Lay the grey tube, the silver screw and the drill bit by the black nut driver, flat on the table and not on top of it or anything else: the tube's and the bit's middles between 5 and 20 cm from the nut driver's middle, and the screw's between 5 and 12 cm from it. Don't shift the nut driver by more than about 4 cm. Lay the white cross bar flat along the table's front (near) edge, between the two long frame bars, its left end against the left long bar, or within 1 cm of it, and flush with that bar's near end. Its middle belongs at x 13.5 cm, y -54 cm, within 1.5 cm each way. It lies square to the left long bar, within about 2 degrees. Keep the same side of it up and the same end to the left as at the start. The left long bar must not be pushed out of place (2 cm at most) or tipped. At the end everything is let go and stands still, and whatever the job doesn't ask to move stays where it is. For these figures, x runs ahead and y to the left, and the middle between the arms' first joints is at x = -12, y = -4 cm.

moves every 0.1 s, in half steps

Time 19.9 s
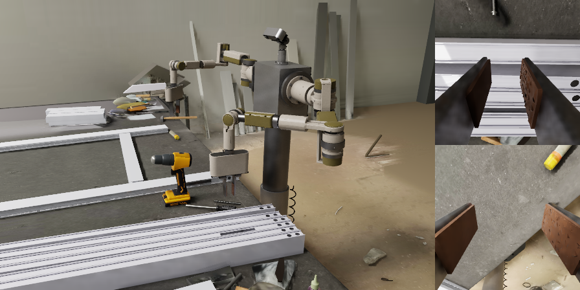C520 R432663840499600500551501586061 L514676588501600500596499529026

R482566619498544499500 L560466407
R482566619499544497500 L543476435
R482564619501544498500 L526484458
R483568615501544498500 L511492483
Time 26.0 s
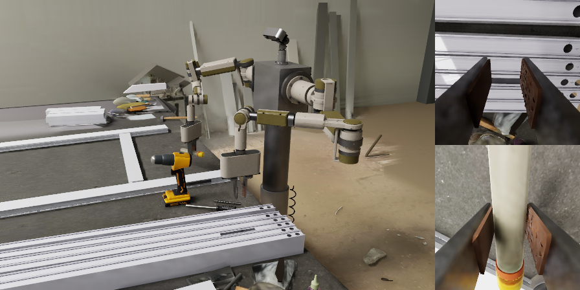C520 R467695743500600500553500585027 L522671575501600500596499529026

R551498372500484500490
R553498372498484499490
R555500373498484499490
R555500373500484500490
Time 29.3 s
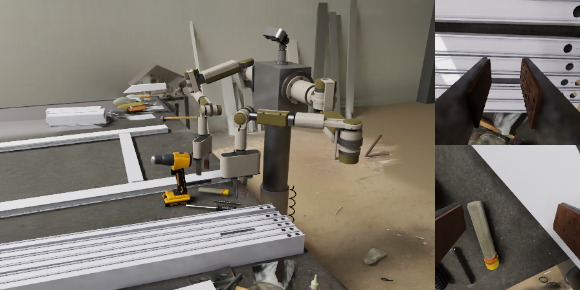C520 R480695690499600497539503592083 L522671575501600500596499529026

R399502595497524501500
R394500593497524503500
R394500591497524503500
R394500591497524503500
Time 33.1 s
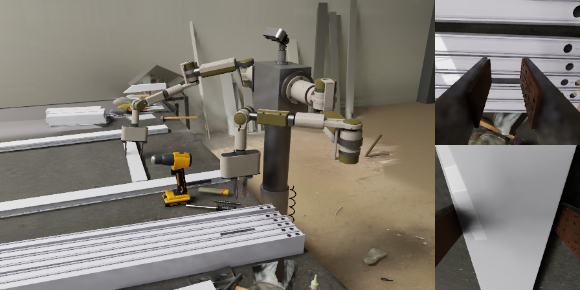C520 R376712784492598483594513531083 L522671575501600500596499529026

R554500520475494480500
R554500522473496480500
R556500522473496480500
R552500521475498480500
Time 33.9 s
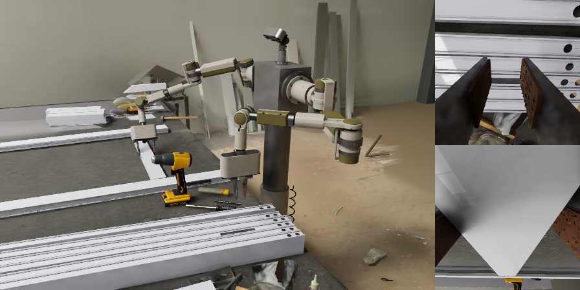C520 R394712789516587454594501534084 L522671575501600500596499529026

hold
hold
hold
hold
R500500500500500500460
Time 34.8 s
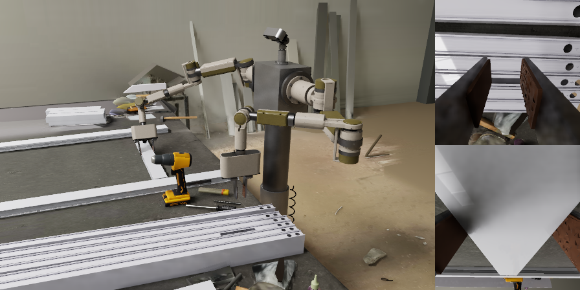C520 R394712790516587454594501534072 L522671575501600500596499529026

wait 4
R504492501
R508484503
R528480510
R548478520
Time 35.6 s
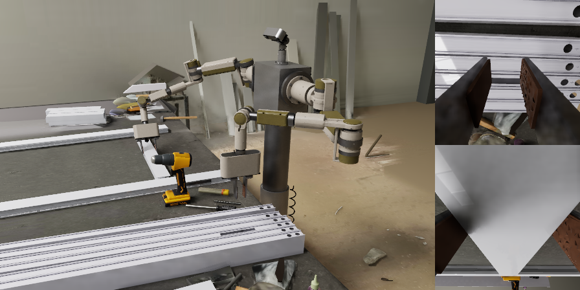C520 R399709791517587454594500534072 L522671575501600500596499529026

R575486534
R594496539
R608500543
R609500544
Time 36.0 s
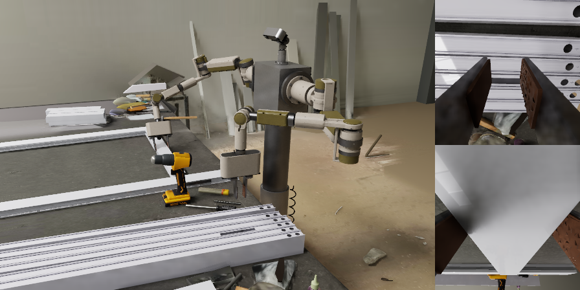C520 R416708797516587454594500535072 L522671575501600500596499529026

R609500544502498501490
R611502545
R612502543
R612500543
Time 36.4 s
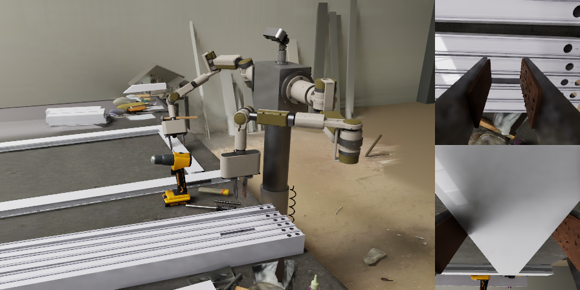C520 R442708806516588455593501536072 L522671575501600500596499529026

R610500542
R610502542
R606500541
R605500540
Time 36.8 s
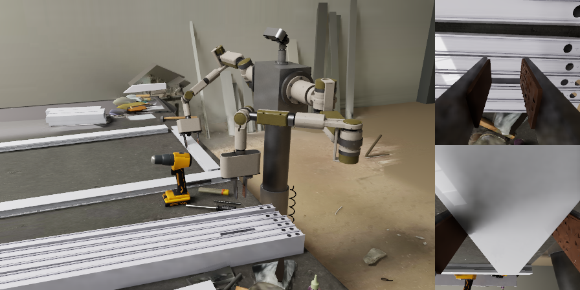C520 R464708813516588455594501535072 L522671575501600500596499529026

R586504533501498498490
R571508526
R546510515
R529508508
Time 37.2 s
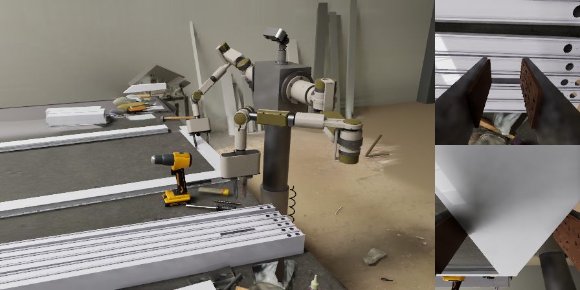C520 R477710818517588455593500536072 L522671575501600500596499529026

R513508505
R504508501
R500508500
R501508498
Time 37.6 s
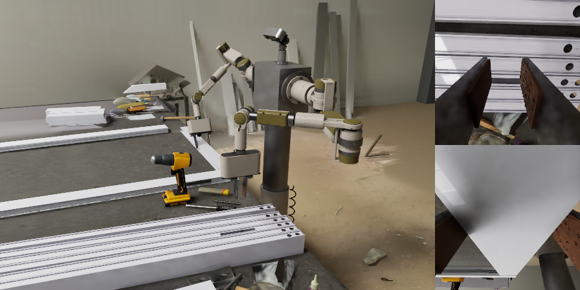C520 R478711818517588455593500536072 L522671575501600500596499529026

R501506498
hold
hold
hold
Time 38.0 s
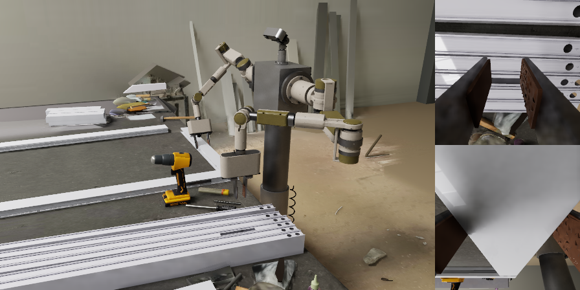C520 R478712818517588455593500536072 L522671575501600500596499529026

R500498500500500500514
R500498500500500500512
R498492506500500500508
R497484509
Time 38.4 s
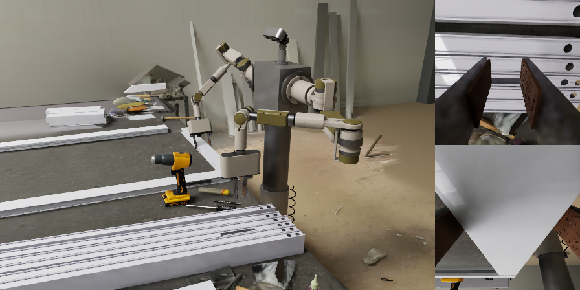C520 R478711818518587455593500536084 L522671575501600500596499529026

R490460522
R485438531
R465418536
R452406538
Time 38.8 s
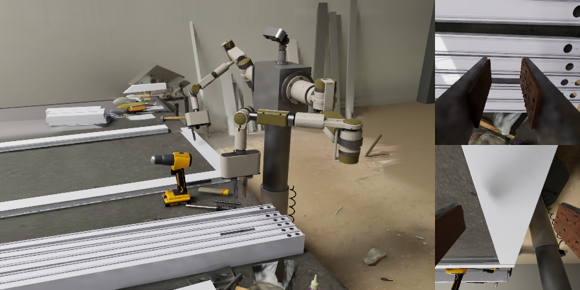C520 R476700824519587455593499537084 L522671575501600500596499529026

R443412533
R442422524
R457446514
R471466509
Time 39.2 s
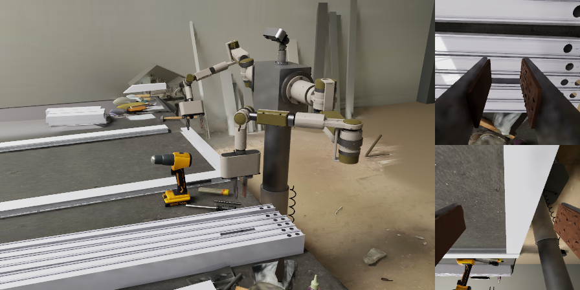C520 R465684830518588455593500536084 L522671575501600500596499529026

R488484504
R496494501
hold
hold
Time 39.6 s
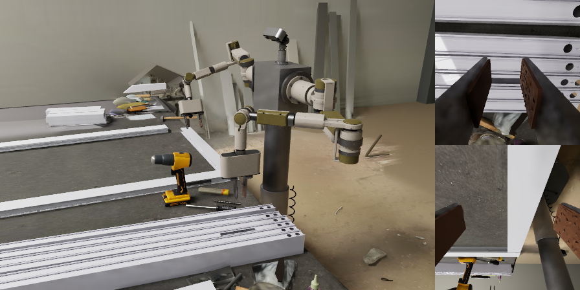C520 R464682830517588455593500536084 L522671575501600500596499529026

hold
hold
hold
hold
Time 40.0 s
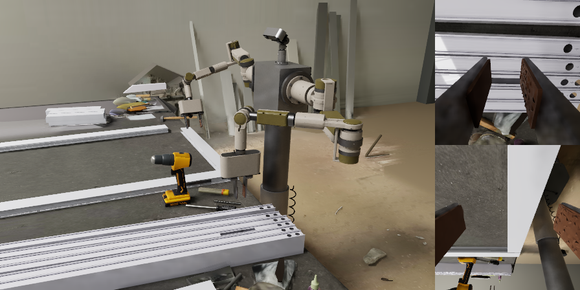C520 R464682830517588455593500536084 L522671575501600500596499529026

hold
hold
hold
hold
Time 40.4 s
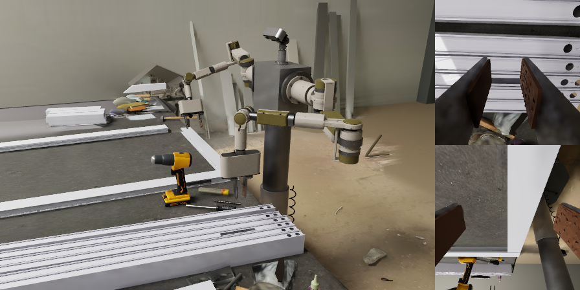C520 R464682830517588455593500536084 L522671575501600500596499529026

hold
hold
hold
hold
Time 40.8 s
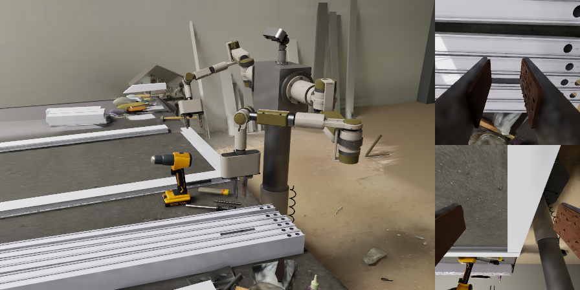C520 R464682830517588455593500536084 L522671575501600500596499529026

done
